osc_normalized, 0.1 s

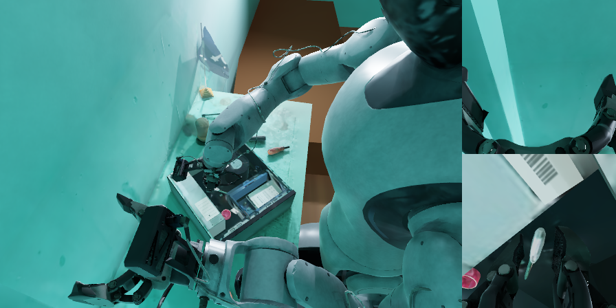R 391 -147 26, 18 1 -98, 4 -100 0, 31. L 466 227 479, 98 -5 17, -6 -100 0, 121. Camera 266 355 857, 7 -61 -79, -99 -11 0

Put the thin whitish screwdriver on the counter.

[-0.006, 0.002, -0.006, 0.001, 0.010, -0.012, 1.00, 0.000, 0.000, 0.000, 0.000, 0.000, 0.000, -1.00]
